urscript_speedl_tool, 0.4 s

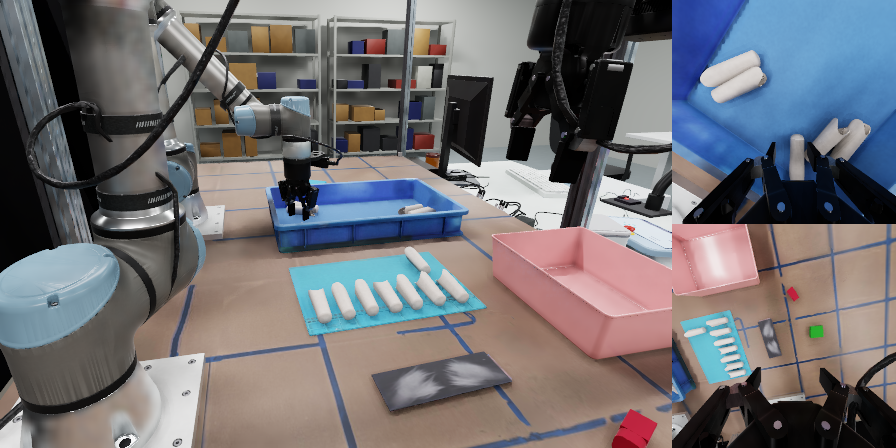R 204 98 384, -7 100 0, 1 0 -100, 87. L -106 398 1050, 0 100 0, 78 0 -63, 51. Camera 448, 0 37 93, 100 -1 0

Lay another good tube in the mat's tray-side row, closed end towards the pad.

speedl(in_tool([0.000, 0.000, 0.000, 0.00, 0.00, 0.00]), a=5) # right
rq_move(1) # right
speedl(in_tool([-0.001, -0.001, 0.004, 0.00, 0.00, 0.00]), a=5) # left
rq_move(108) # left
